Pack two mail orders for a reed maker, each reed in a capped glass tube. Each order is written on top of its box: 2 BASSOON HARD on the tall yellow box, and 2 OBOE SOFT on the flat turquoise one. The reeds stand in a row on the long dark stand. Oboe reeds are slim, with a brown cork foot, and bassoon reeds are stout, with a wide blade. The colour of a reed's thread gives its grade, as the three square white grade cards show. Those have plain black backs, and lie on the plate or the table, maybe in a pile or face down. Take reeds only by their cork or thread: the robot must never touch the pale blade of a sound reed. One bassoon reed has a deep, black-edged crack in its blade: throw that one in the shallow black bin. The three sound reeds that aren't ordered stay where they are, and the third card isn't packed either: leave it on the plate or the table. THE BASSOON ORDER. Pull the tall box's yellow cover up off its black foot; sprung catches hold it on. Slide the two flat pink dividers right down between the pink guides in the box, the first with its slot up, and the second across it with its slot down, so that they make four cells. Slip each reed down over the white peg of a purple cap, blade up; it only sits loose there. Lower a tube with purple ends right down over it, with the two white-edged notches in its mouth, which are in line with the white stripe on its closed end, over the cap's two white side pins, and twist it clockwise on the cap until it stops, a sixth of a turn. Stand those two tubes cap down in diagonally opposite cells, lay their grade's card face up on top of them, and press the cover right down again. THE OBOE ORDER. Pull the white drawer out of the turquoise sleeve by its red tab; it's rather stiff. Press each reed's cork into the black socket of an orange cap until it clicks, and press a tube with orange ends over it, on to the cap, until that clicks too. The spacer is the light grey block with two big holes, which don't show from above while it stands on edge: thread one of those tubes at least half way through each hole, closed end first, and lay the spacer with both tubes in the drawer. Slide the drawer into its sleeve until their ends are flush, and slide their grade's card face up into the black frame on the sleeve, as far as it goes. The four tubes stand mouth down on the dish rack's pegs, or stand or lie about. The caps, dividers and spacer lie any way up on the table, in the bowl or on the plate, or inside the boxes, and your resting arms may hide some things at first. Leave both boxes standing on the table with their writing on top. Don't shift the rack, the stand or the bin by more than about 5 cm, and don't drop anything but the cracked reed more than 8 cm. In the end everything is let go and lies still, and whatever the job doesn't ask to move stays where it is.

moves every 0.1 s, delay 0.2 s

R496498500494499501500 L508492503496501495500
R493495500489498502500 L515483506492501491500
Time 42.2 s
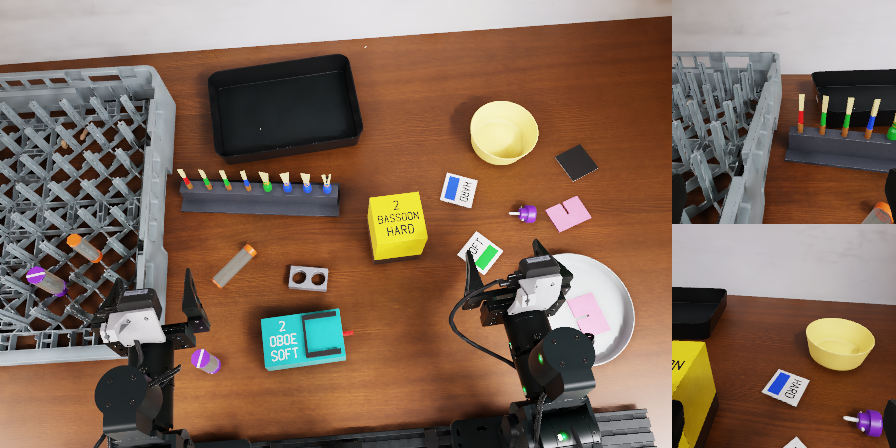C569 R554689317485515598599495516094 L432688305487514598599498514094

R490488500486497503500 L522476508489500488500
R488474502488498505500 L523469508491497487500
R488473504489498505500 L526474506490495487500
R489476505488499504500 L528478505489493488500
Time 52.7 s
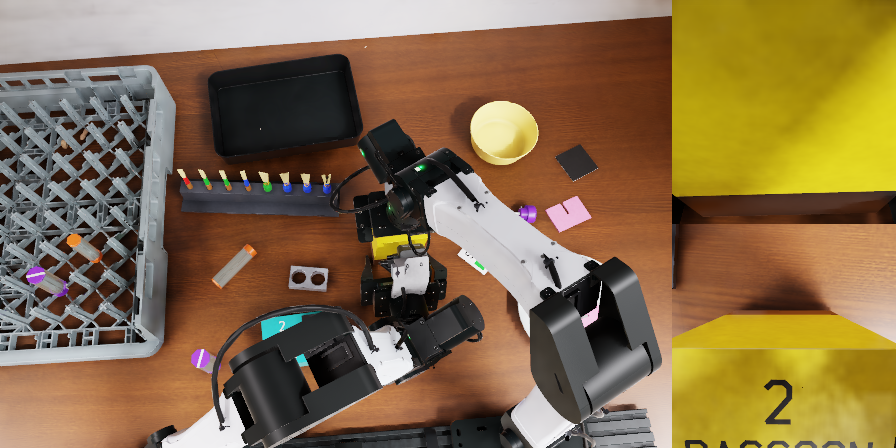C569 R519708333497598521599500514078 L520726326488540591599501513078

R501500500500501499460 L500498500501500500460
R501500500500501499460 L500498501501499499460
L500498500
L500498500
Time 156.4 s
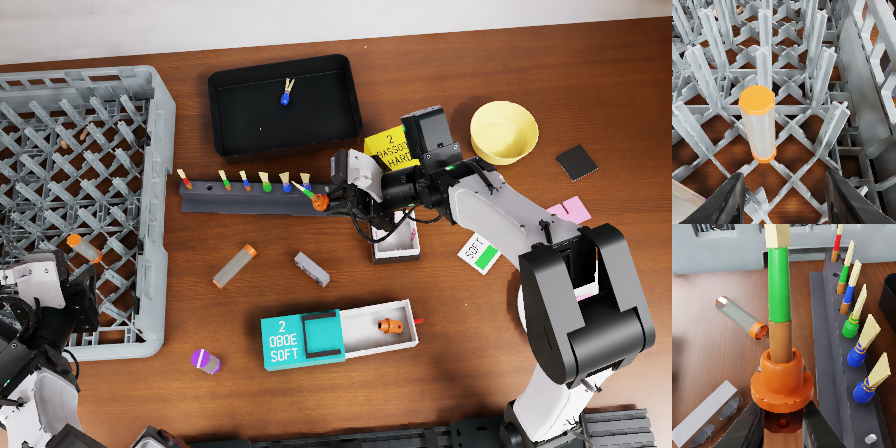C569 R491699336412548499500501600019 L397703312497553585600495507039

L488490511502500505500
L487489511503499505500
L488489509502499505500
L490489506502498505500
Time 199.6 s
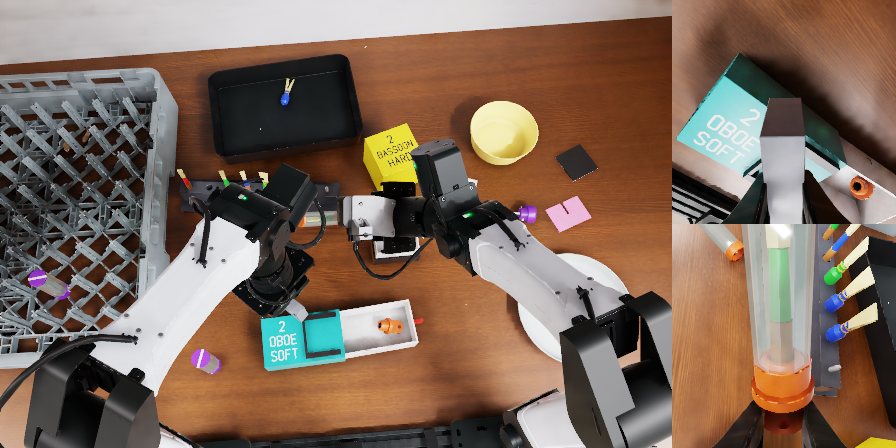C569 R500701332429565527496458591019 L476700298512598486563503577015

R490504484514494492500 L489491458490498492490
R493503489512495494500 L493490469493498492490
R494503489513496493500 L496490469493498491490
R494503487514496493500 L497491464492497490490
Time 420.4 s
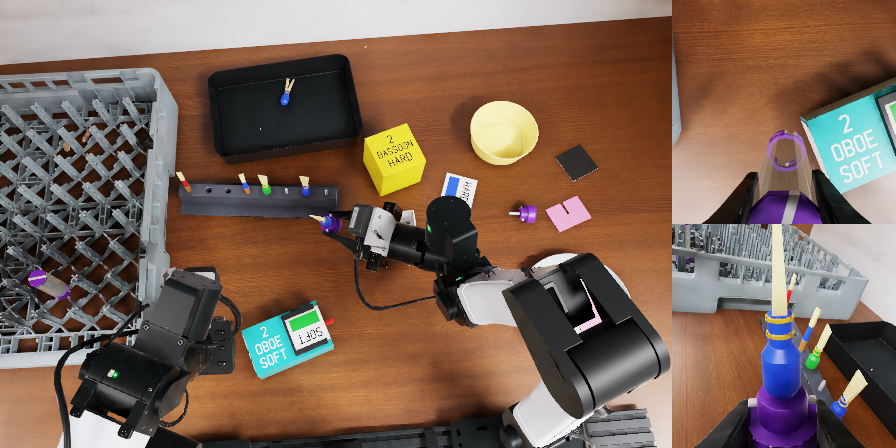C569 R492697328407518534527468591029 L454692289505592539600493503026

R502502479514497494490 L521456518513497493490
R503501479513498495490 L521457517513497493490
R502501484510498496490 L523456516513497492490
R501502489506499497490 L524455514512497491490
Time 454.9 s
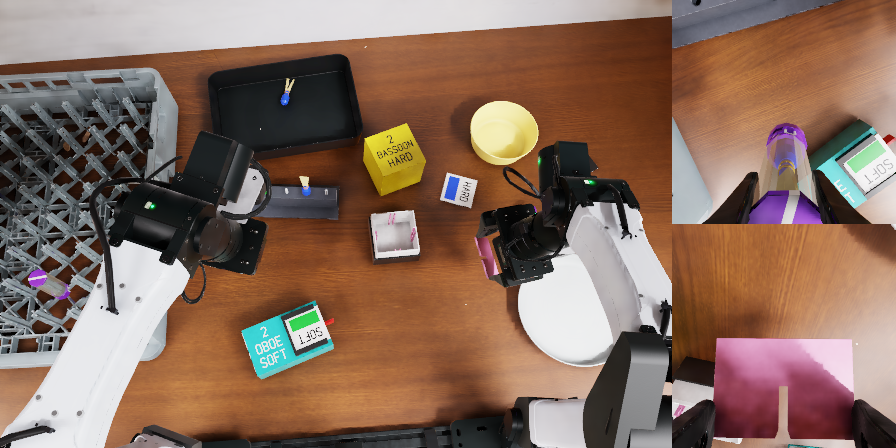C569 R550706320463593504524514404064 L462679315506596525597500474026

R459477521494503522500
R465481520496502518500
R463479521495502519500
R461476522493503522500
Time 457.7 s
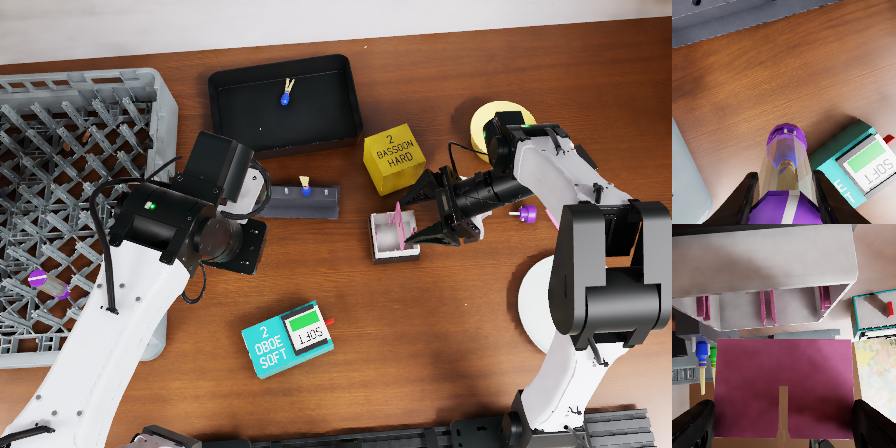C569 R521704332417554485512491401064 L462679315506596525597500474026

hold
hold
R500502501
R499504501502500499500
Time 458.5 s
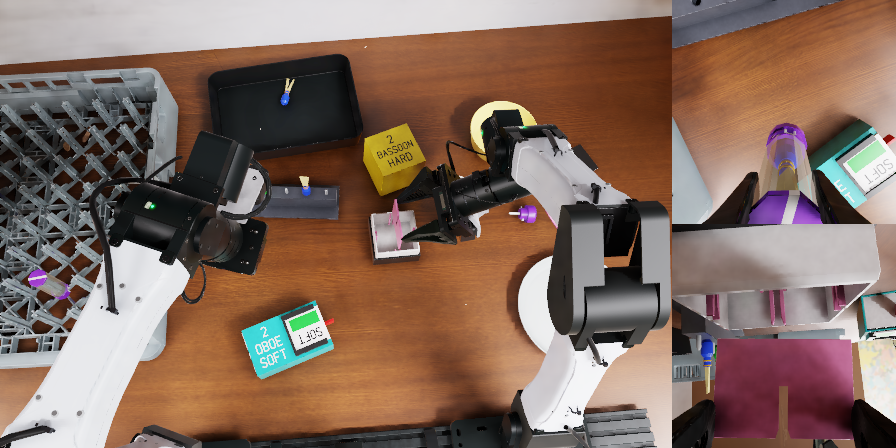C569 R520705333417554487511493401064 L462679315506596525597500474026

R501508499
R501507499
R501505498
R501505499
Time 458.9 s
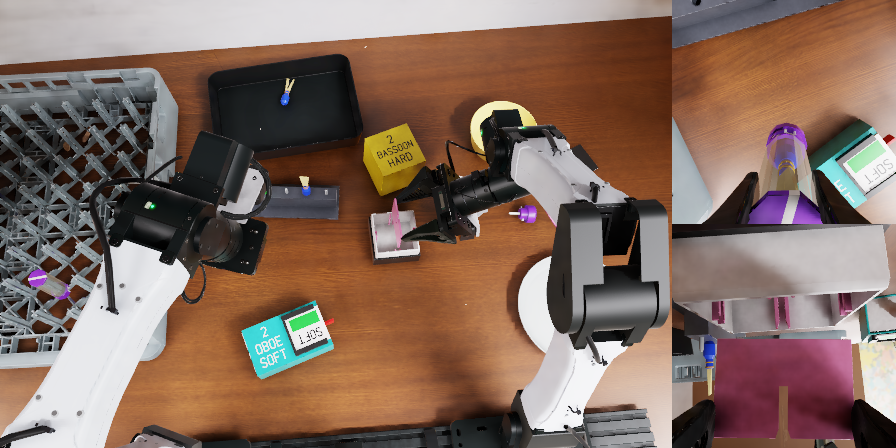C569 R520705334417554487511493401064 L462679315506596525597500474026

R501505499
R501505499
R501504499
R501503499
R501502499
R501502499
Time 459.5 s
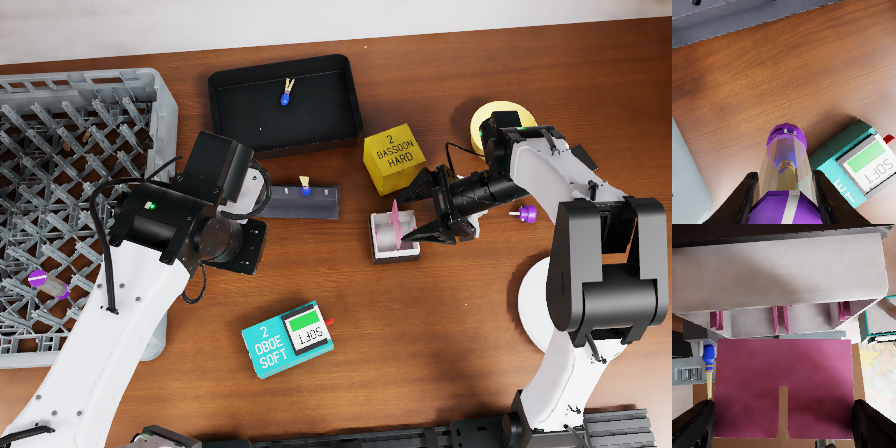C569 R520706333417554486511492401064 L462679314506596525597500474026

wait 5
R500501501
R500503501
R500504502
R500504501
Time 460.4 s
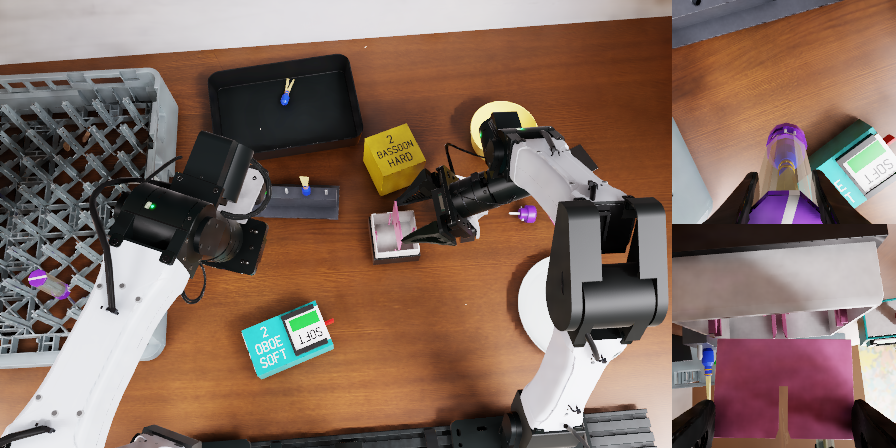C569 R520707333418555486511492401064 L462679314506596525597500474026

R500503502
R500503502
R500503502
R500503502
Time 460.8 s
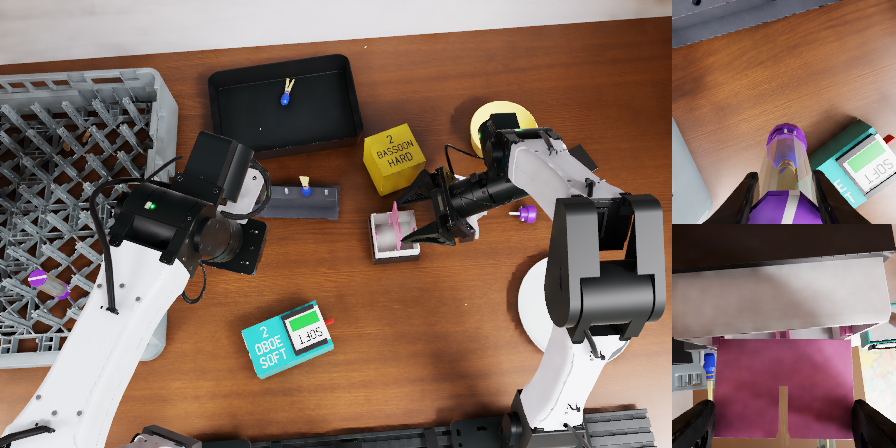C569 R520709334418555486511492401064 L462679314506596525597500474026

R500502501502501500500
R500503500503501500500
R500503498504501501500
R500500498506500501500
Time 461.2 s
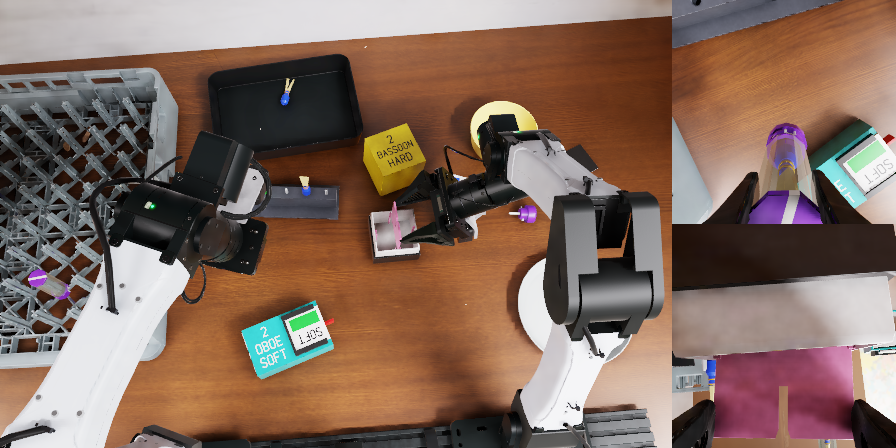C569 R520711334417555487511493401064 L462679314506596525597500474026

R500499498506500501500
R501498499506500501500
R501496499505500501500
R501496500504500500500
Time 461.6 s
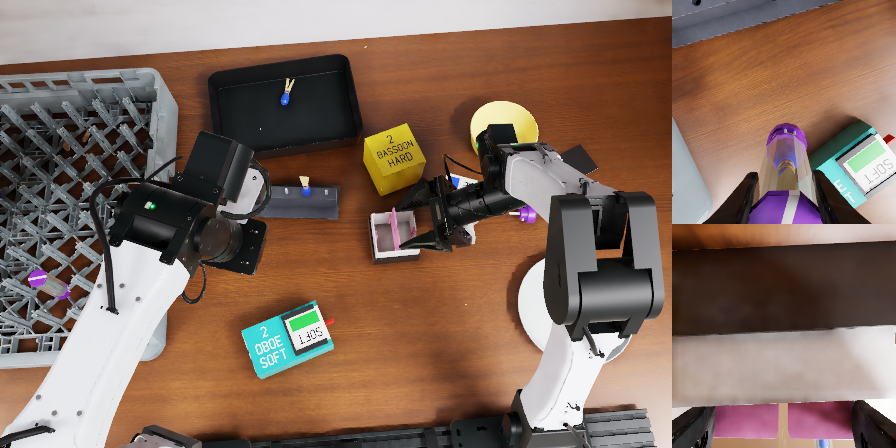C569 R520715333417555489511497401064 L462679314506596525597500474026

R501499500503500500500
R501500500
hold
R502499500
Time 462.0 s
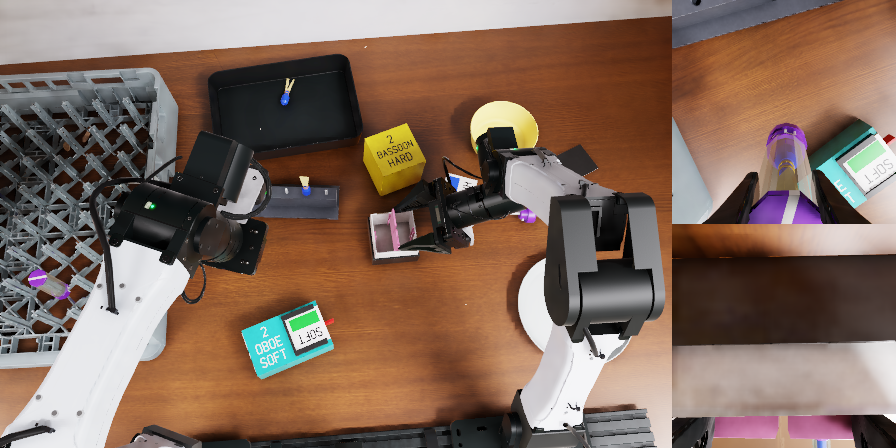C569 R520715333416554491511499401064 L462679314506596525597500474026

R502499500
R502499500
R502499500
R502499500
R502499500
R502499500
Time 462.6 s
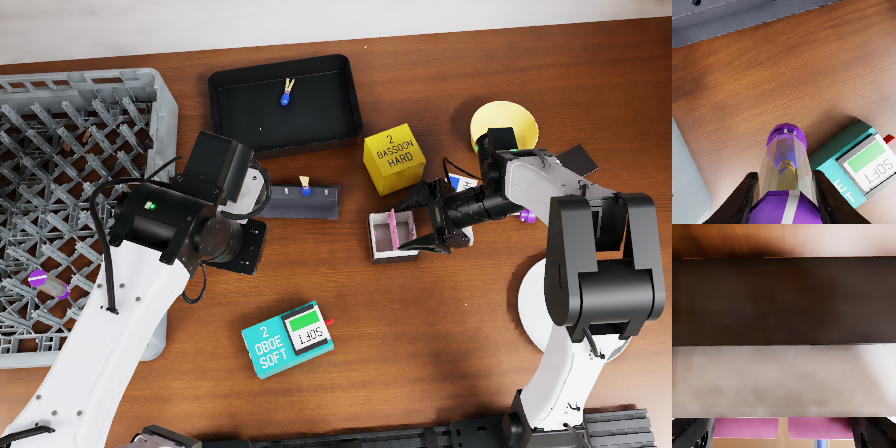C569 R520715333416554491511499401064 L462679314506596525597500474026

R502499500
hold
R501499501
hold
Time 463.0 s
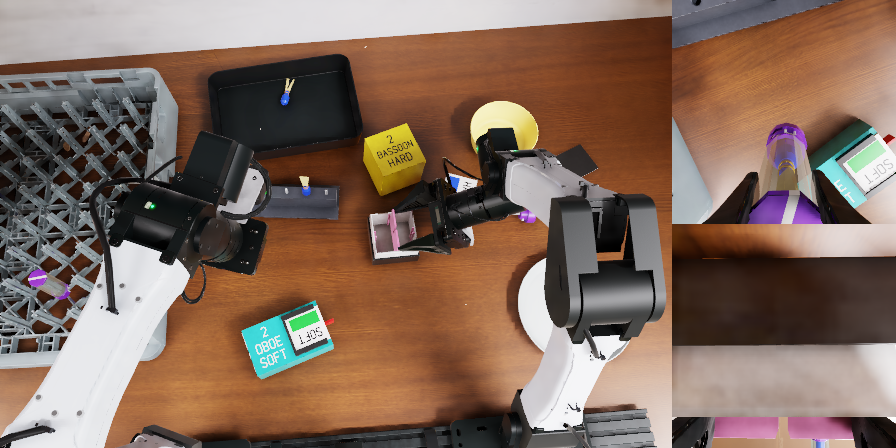C569 R520715333417554491511500401064 L462679314506596525597500474026

hold
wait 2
R500499501501500500529
R500499501501500500529
R500499500500500501516
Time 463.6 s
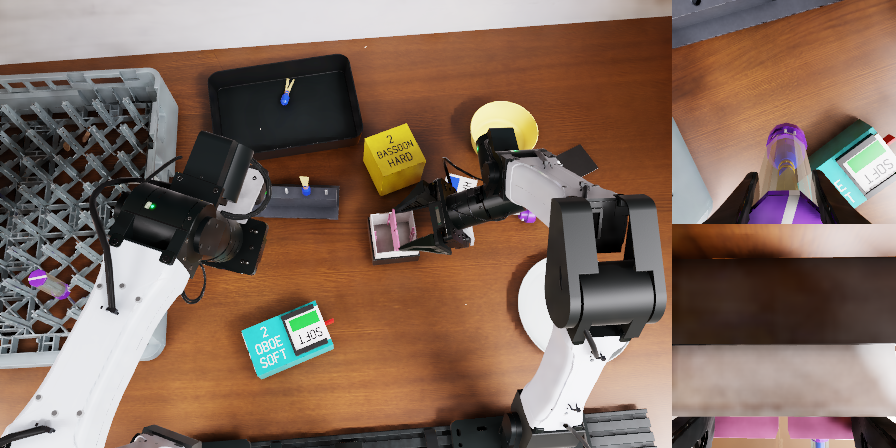C569 R520715333417555491511500401076 L462679314506596525597500474026

R498497500
R498496501
R498496500
R497483503
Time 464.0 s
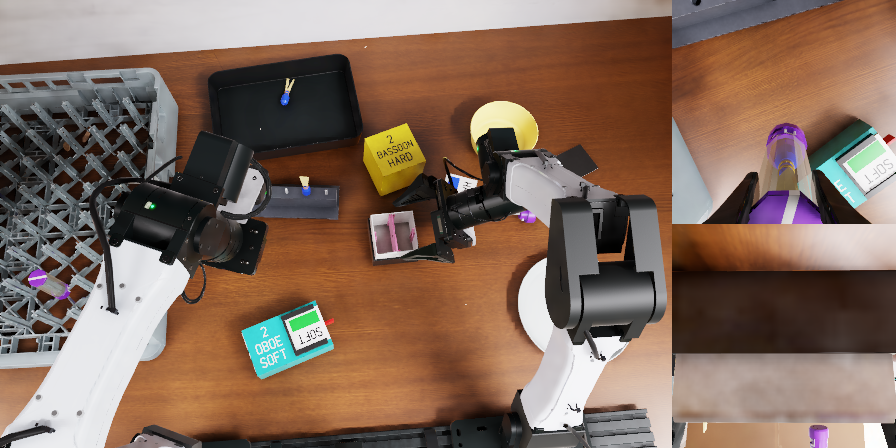C569 R521716333418556491511500401092 L462679314506596525597500474026

R498471506501500502500
R496461507505498499500
R494456510510496497500
R496468508514492494500
R497484505516489491500
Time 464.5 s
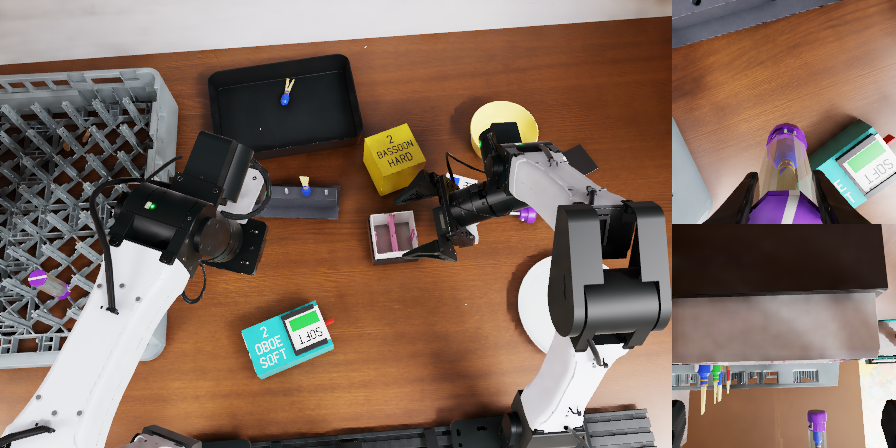C569 R520707332418556490512500401092 L462679314506596525597500474026

R499497503516487489500
R501501503517487488500
R501501504518486487500
R501500504518485487500
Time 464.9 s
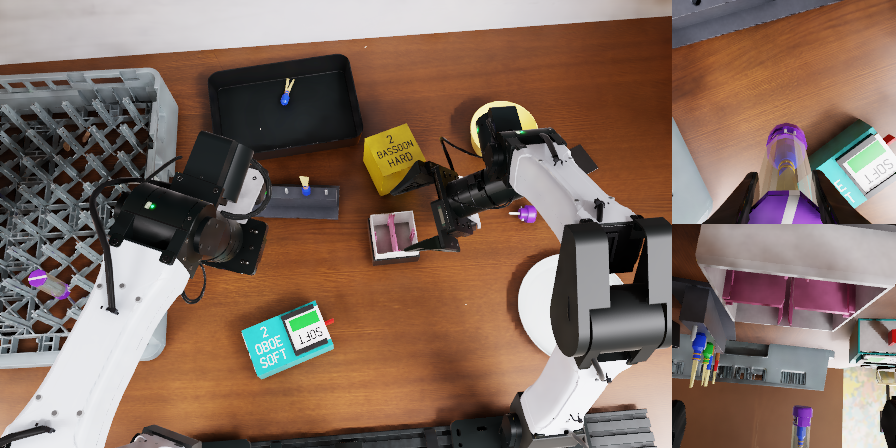C569 R520704332424564489523511403092 L462679314506596525597500474026

R501500505518484487500
R501500505518484487500
R501499505519483486500
R501498506519483486500
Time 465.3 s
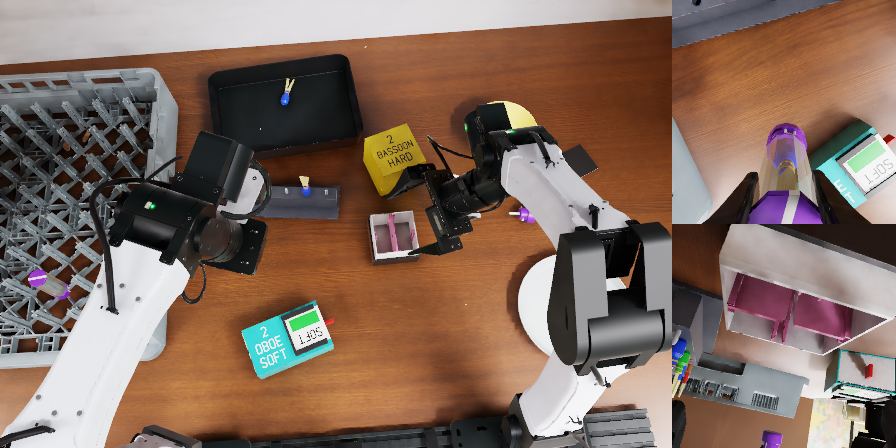C569 R520706331433573489539522410092 L462679314506596525597500474026

R501498507519483486500
R502498508518483486500
R502498508518483486500
R502497508518482487500
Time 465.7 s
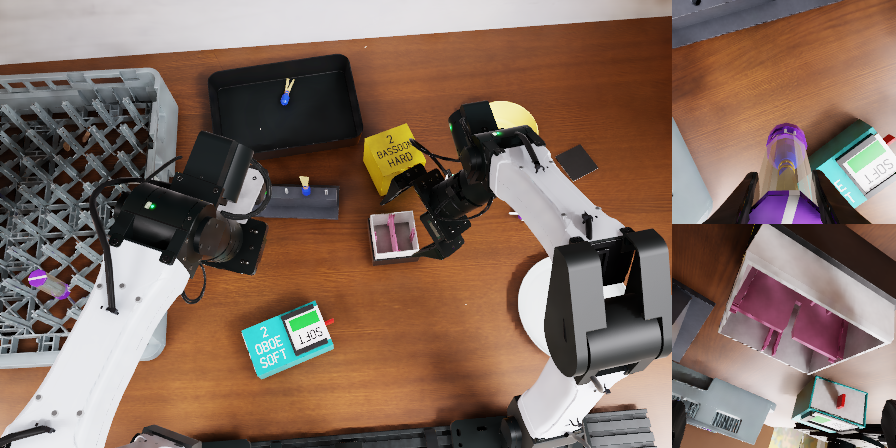C569 R520707330444582490556529422092 L462679314506596525597500474026

R503496508517482487500
R502496508517482486500
R502496509517482486500
R502496508517482486500
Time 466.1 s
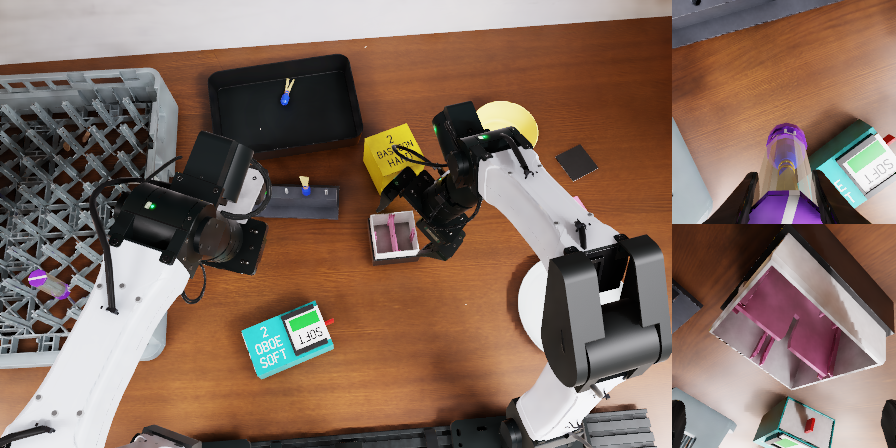C569 R520709329455589492572531438092 L462679314506596525597500474026

R501495508517481486500
R499495507517481486500
R497495506517480486500
R495496504517479486500
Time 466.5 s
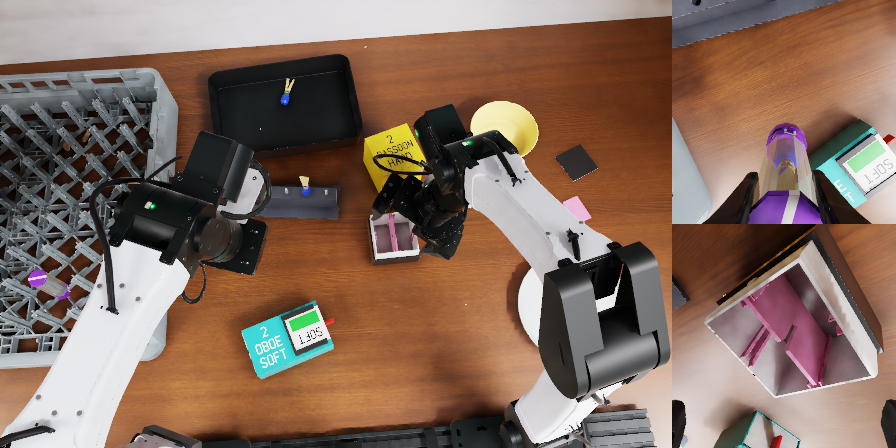C569 R519709329467594496586529457092 L462679314506596525597500474026

R494496502516478486500
R493498499515478486500
R496501499515479485500
R498502499514480485500
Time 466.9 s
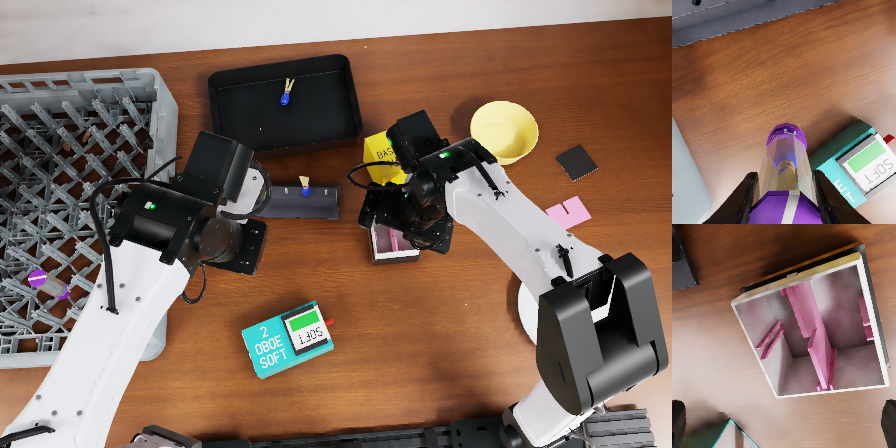C569 R516708328477597504596524482092 L462679314506596525597500474026

R507506504513483484500
R513508508513486484500
R513506508510491487500
R512506507507494490500
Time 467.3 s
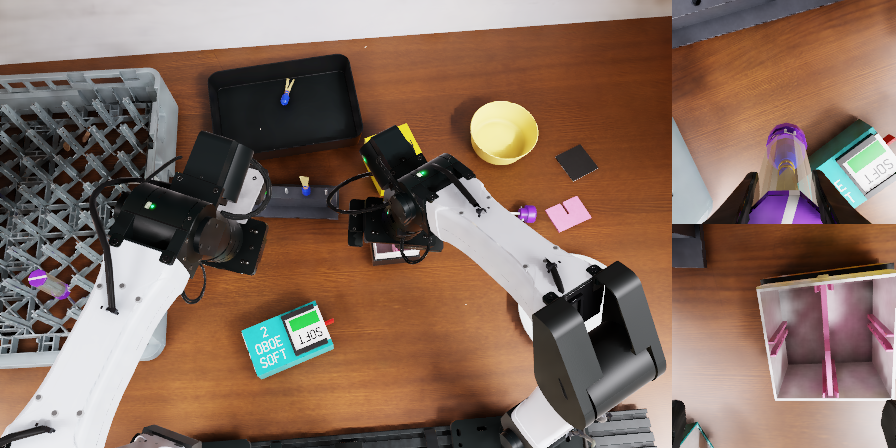C569 R515710328487598513599513503092 L462679314506596525597500474026

R508505507506496492500
R508507506504498493500
R508508506503498494500
R507509506503499494500
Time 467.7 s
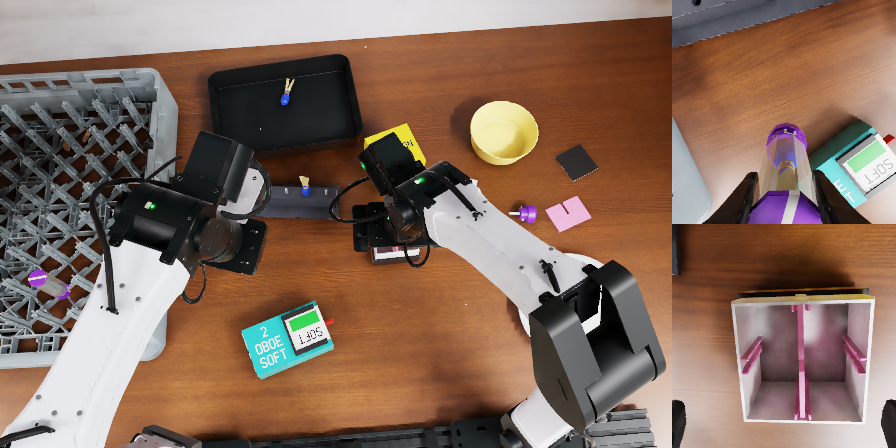C569 R518711329493598517599506508092 L462679314506596525597500474026

R508511505502499494500
R508512504502500494500
R508511503501500495500
R507509503500500495500
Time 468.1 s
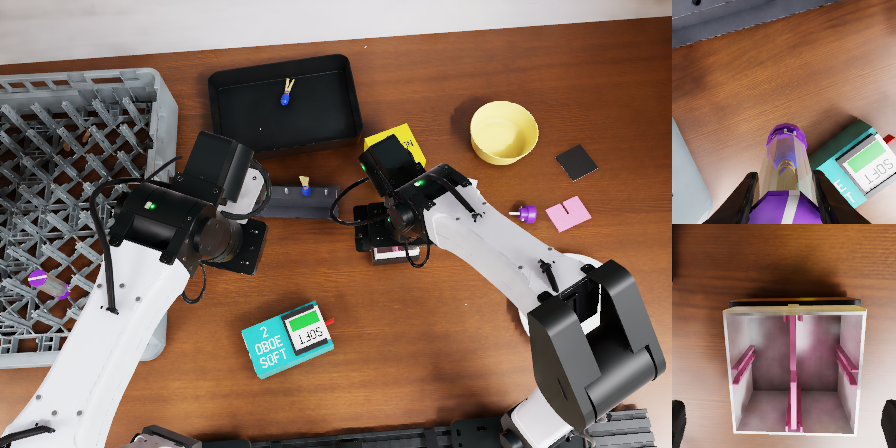C569 R518712330494598520599504510092 L462679314506596525597500474026

R506507503500500496500
R505507503500501496500
R504507503500501496500
R504507503500501496500
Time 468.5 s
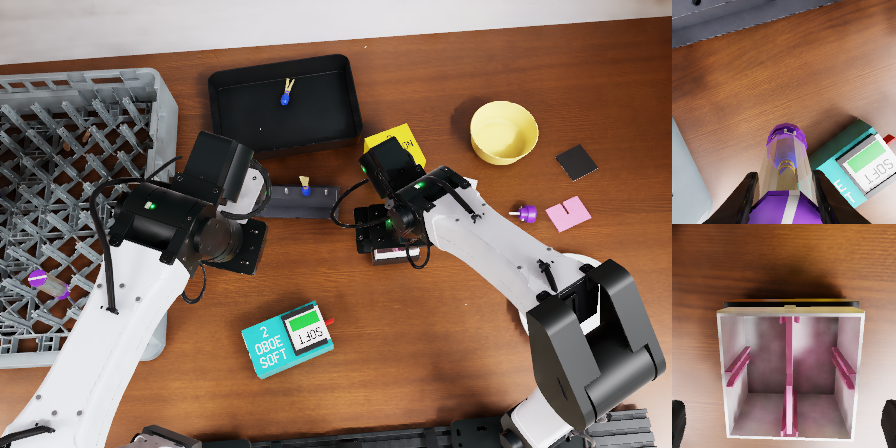C569 R519713330494598520599503511092 L462679314506596525597500474026

R504507503500501497500
R502504502
R501502501
hold
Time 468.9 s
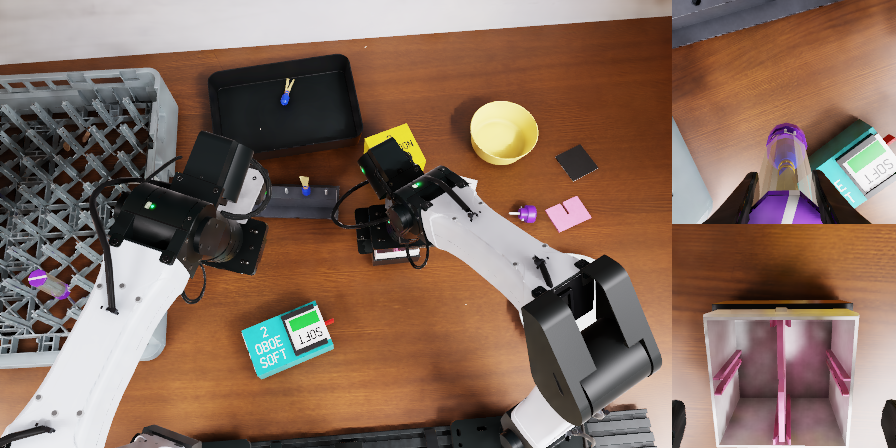C569 R520714331497598520599501511092 L462679314506596525597500474026

hold
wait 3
R499503500
R499506500
R499509500499500499500
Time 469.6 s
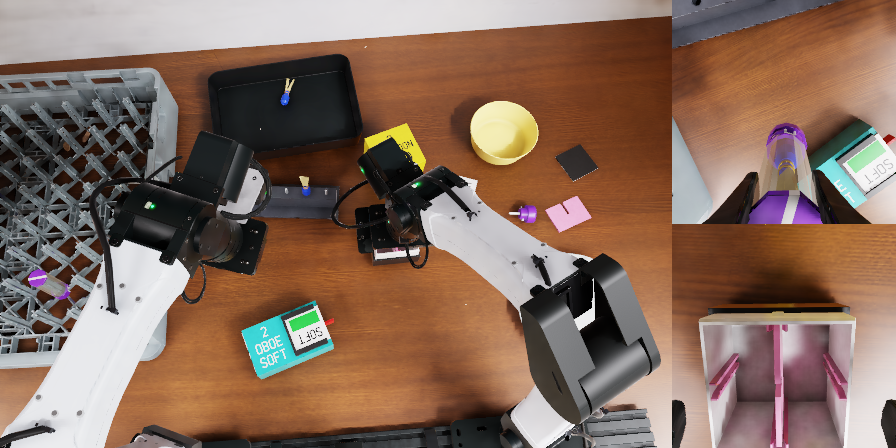C569 R520715331498598521599500511092 L462679314506596525597500474026

R500510499
R500510500
R500509500
R500509500
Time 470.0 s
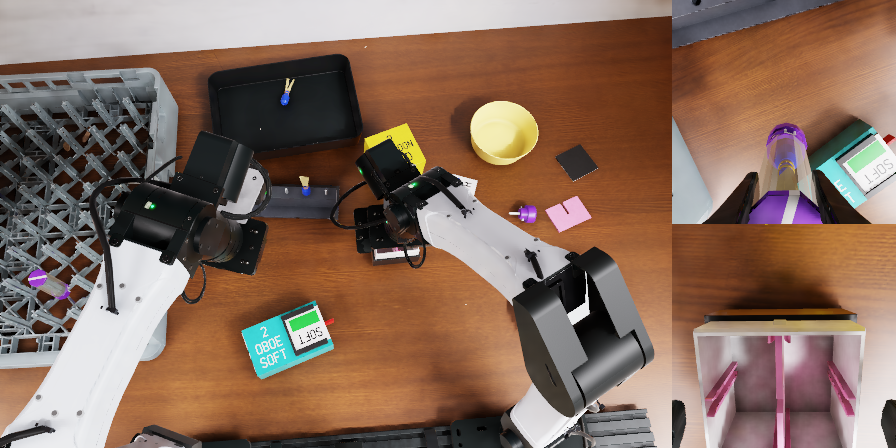C569 R519717332498598520599500511092 L462679314506596525597500474026

R500509499499499499500
R501507499
R502507500
R503507501500500500500
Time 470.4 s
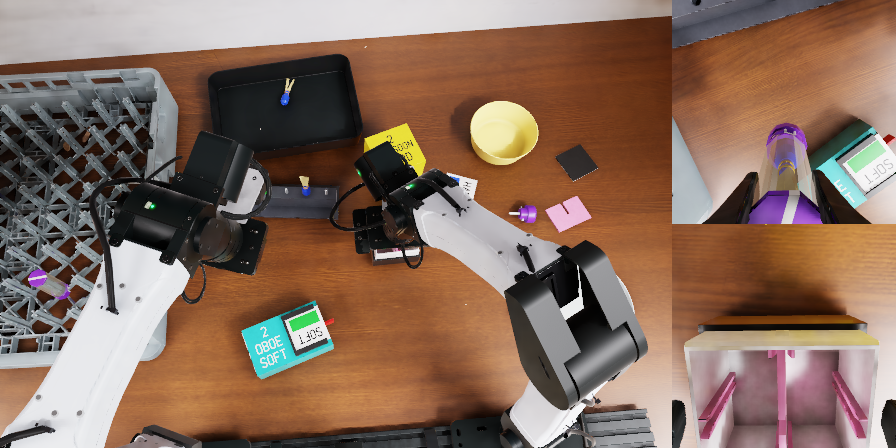C569 R519720332498598520599500511092 L462679314506596525597500474026

R504509501
R505509501
R505507501
R503507501
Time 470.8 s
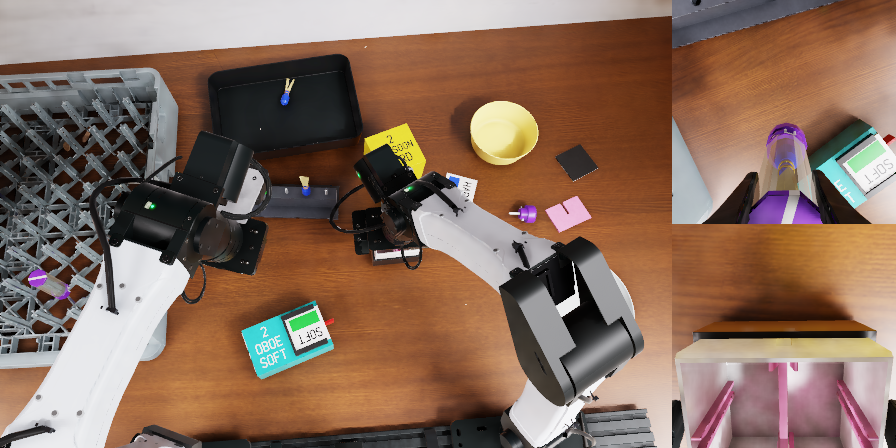C569 R519722333498598521599500511092 L462679314506596525597500474026

R501508500
R500510499
R500509498
R500506498
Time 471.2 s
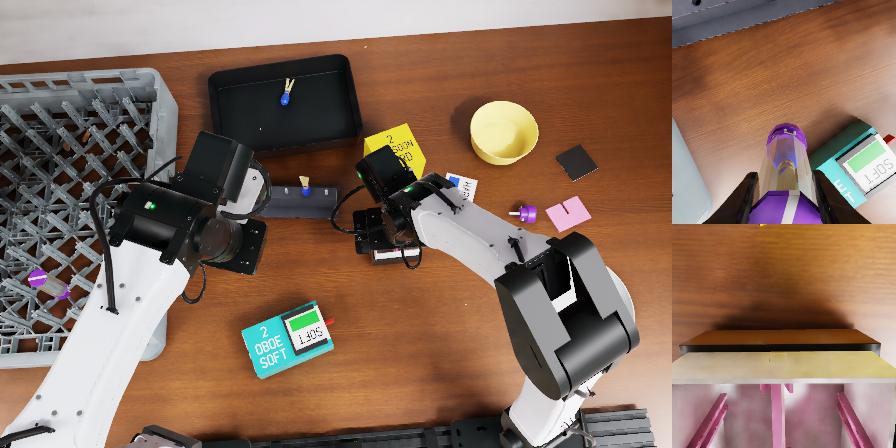C569 R519725333498598521599500511092 L462679314506596525597500474026

R500502498
R500501498
hold
hold
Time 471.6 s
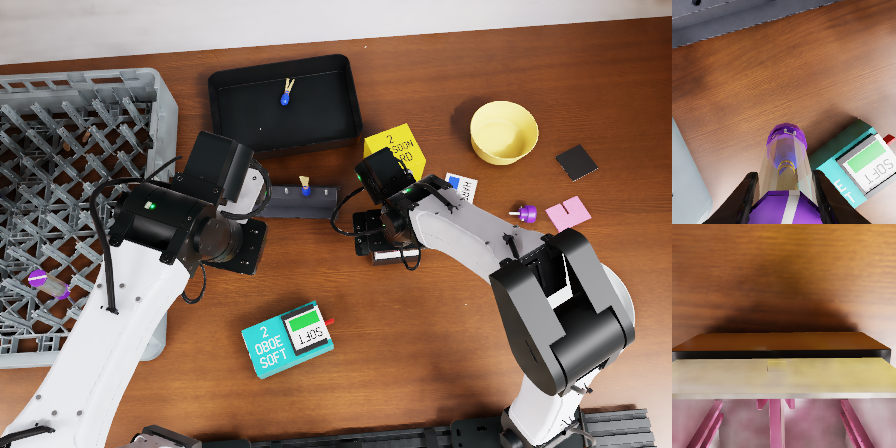C569 R519726333498598520599500511092 L462679314506596525597500474026

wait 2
R500500500500499500495
R500500500500499500495
R500500500500499500490
R500500500500500500490
R500500500500500500490
R500500500500500500490
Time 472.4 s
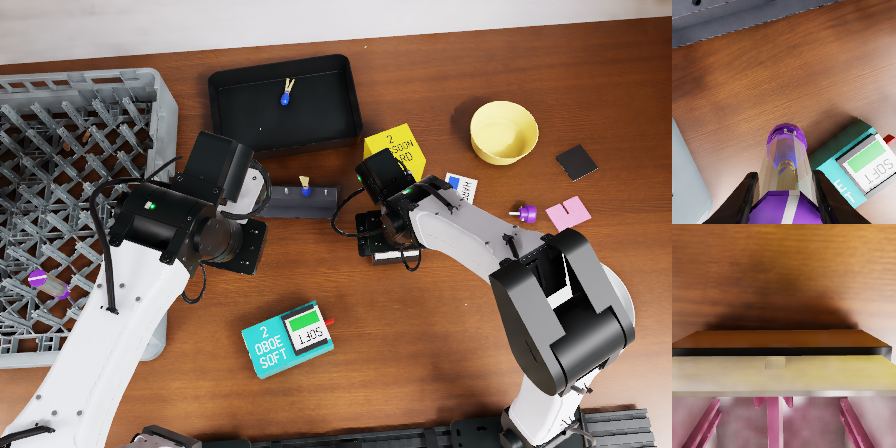C569 R519726333498598520599499511080 L462679314506596525597500474026

R500500500500500500490
R500500500500500500495
R500500500500500500495
R500500500500500500495
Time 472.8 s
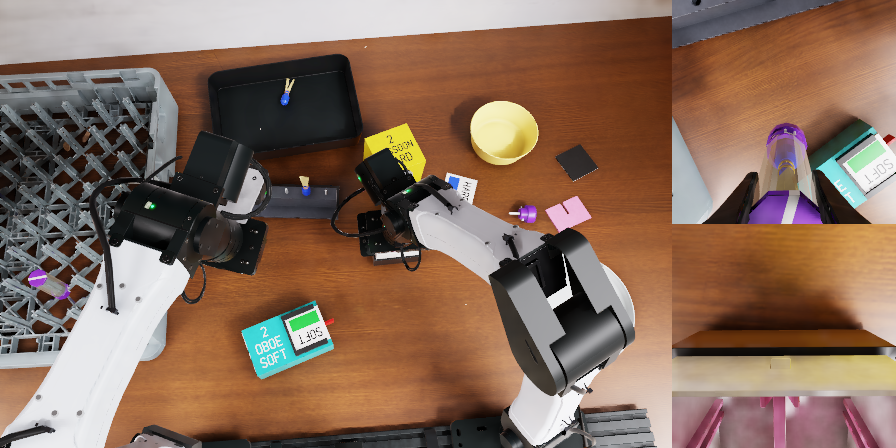C569 R519726333498598520599499511078 L462679314506596525597500474026

R500500500500500500505
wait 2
R499495500501492501500
R498490500502483502500
R497490499502476502500
R498490497501473502500
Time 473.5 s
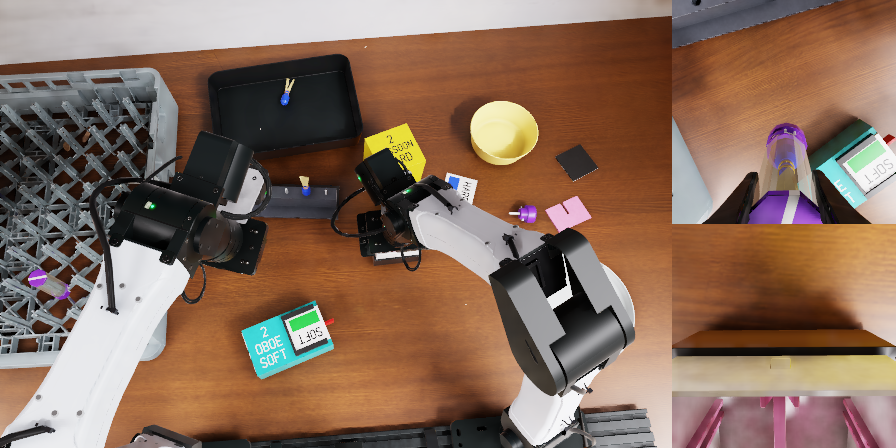C569 R519726333497598520599499517078 L462679314506596525597500474026

R498489499502472502500
R497489498502470502500
R496490496501470502500
R496490495501469502500
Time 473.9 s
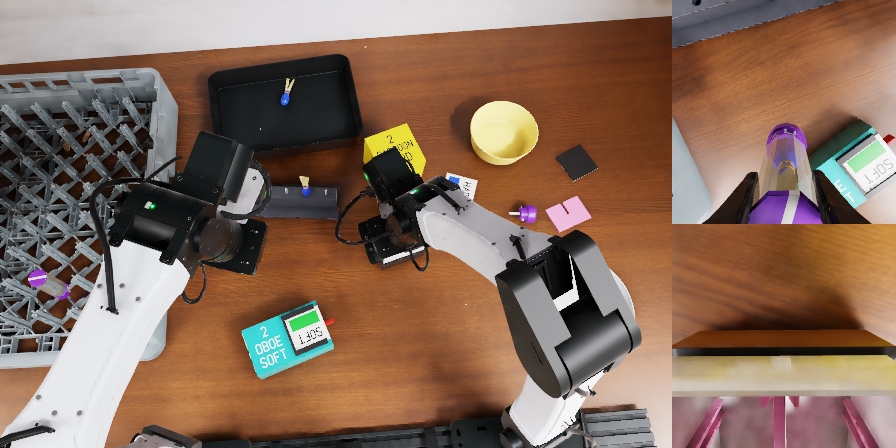C569 R520726332493598518591498541078 L462679314506596525597500474026

R495489499501469503500
R493489502502469503500
R493489502502470503500
R493489502502470503500
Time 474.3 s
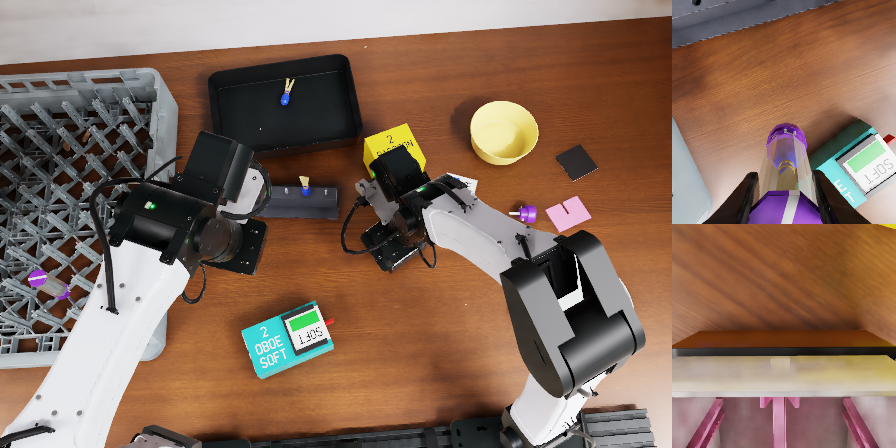C569 R520726332488598515575499566078 L462679314506596525597500474026

R493488503502470503500
R493488503502470504500
R492488505502470504500
R491489506502470504500
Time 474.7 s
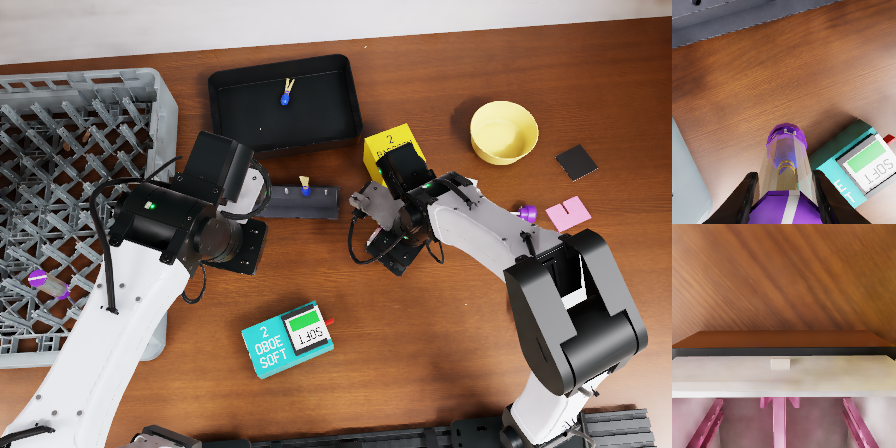C569 R520726330485598511553499585078 L462680314506596525597500474026

R491490506503470504500
R492491505503470504500
R492491504502470504500
R492492505502470504500
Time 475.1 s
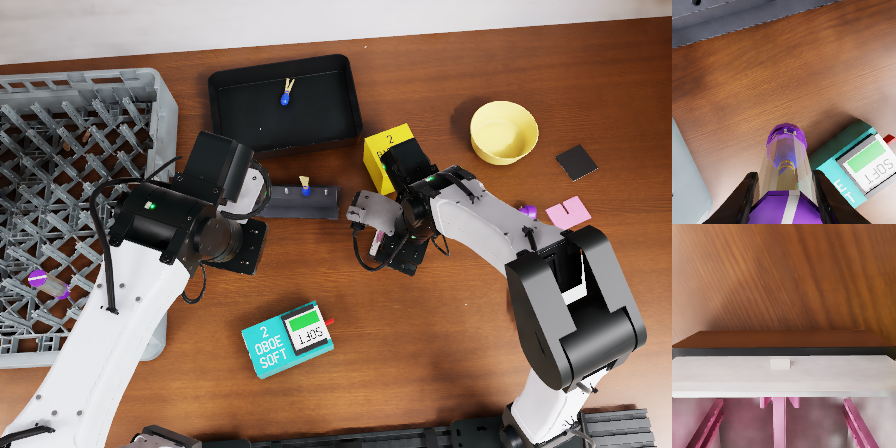C569 R520725330482598506527499596078 L462680314506596525597500474026

R493494505502475504500
R494496504501480504500
R495497502501483503500
R496499501500485503500
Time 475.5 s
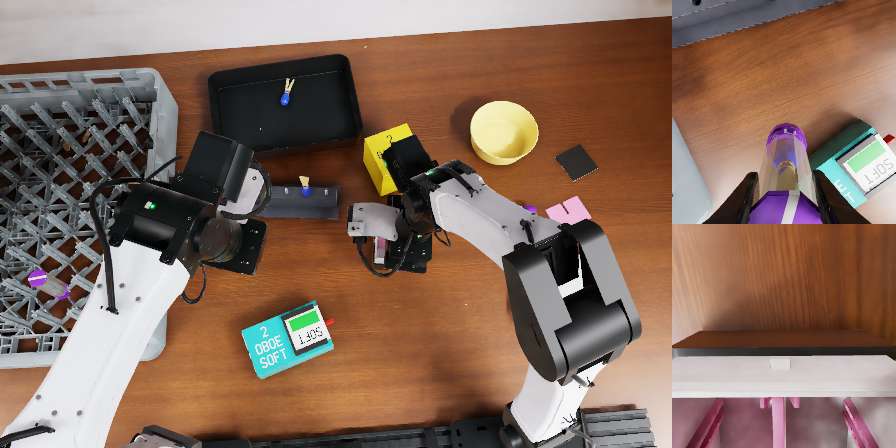C569 R520726329481598501501499600078 L462680314506596525597500474026

R498501499499487502500
R499501500499492501500
R500501501499495501500
R500501502
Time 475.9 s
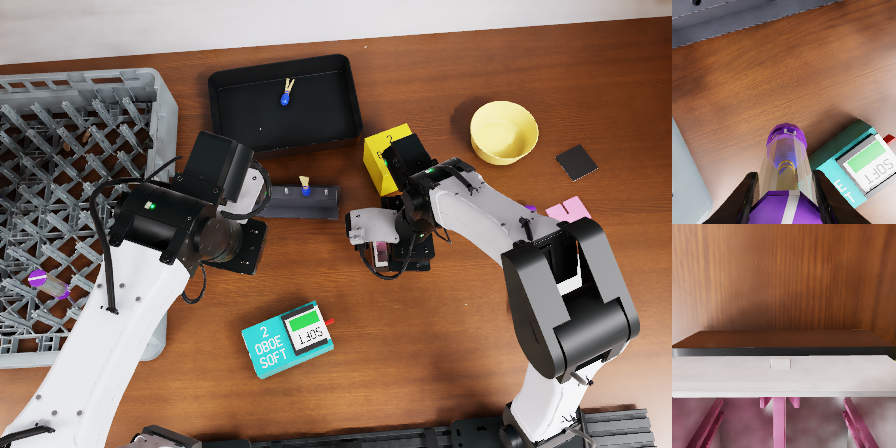C569 R519726329479598499489498599078 L462680314506596525597500474026

R501501503
R501501503
R501501503
R501501503
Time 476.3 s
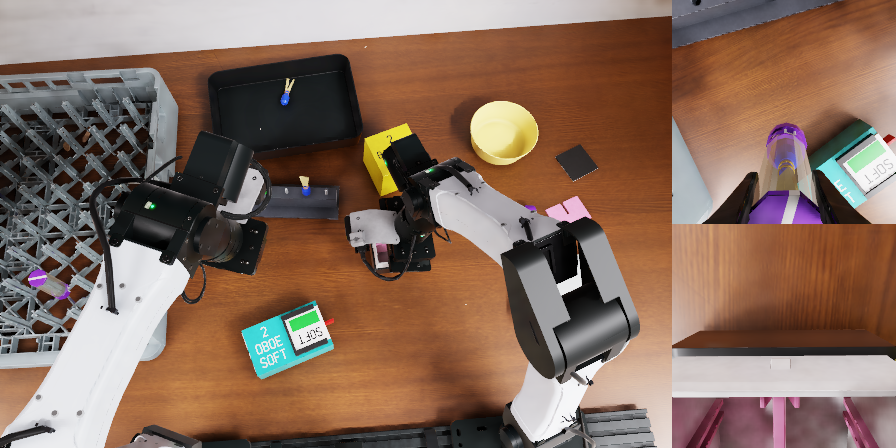C569 R519726328479598499487498599078 L462680314506596525597500474026

R501501503
R501501503
R501501502
R501501502
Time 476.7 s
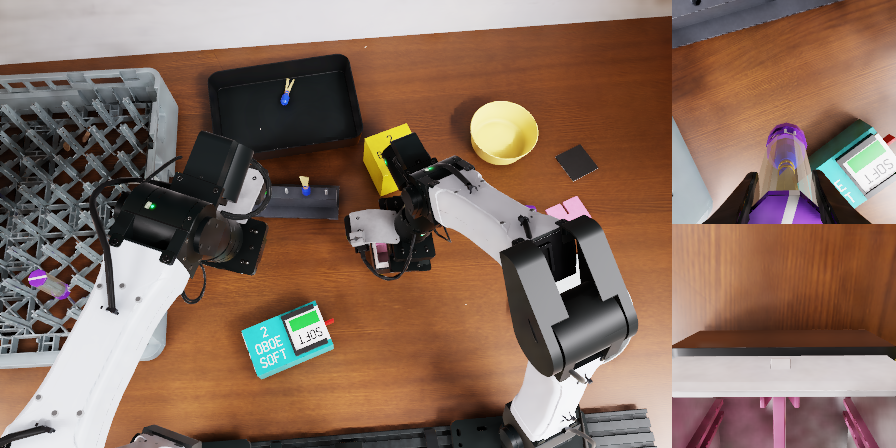C569 R519726328479598498486499599078 L462680314506596525597500474026

R502501502
R502501502500500499515
R501501502500500499515
R501499502500501500510
R498495503
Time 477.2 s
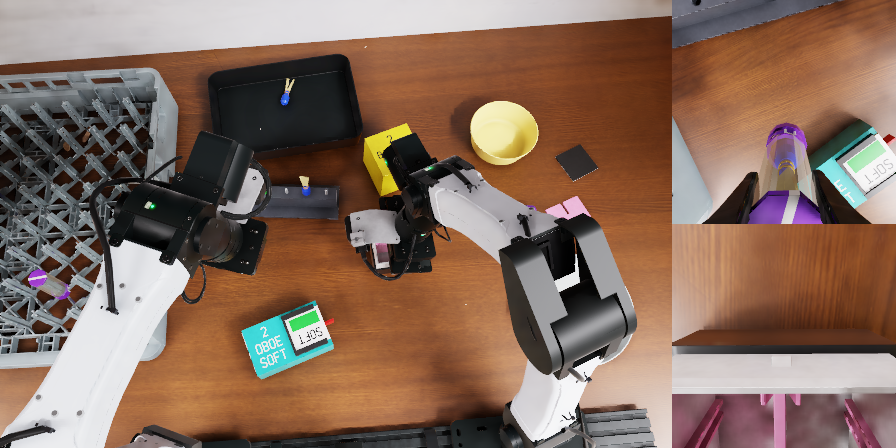C569 R520727328480598497486501599092 L462680314506596525597500474026

R497495503
R497495503
R498481503503500502500
R499468502504500503500
R501460502504500503500
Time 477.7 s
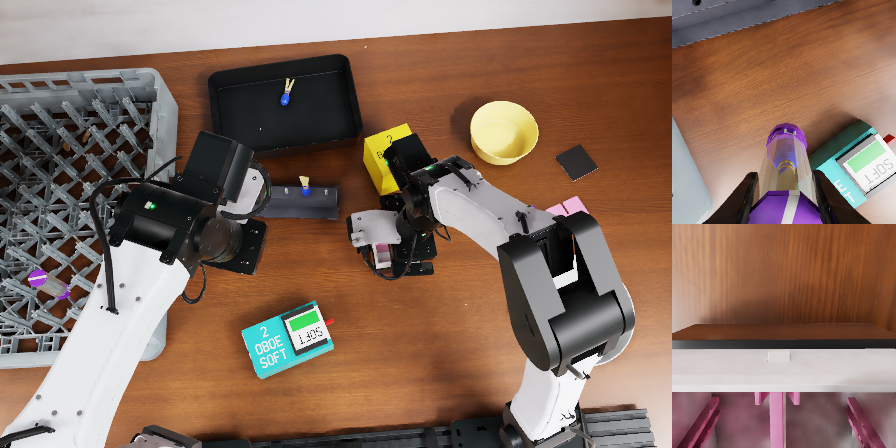C569 R520727328480598496486501599092 L462680314506596525597500474026

R502455506505500503500
R503458506505500503500
R505462504504500503500
R513470508503505504500
